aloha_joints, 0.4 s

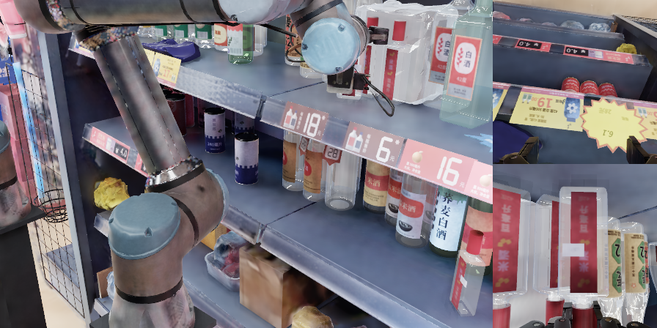R joints 16 -115 110 -26 -11 -149, 437 -407 773, 91 41 -9, -41 91 0, 22. L joints 73 -127 111 -102 -83 -15, 368 361 730, 50 -2 -87, 0 100 -3, 88. Camera -454 -932 947, 68 61 -40, 67 -75 0
[1.268, -2.225, 1.938, -1.785, -1.441, -0.268, 1.00, 0.273, -2.013, 1.927, -0.452, -0.190, -2.598, 0.25]

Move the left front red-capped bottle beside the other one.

[1.268, -2.225, 1.938, -1.785, -1.441, -0.268, 1.00, 0.275, -2.008, 1.896, -0.426, -0.190, -2.597, 0.00]
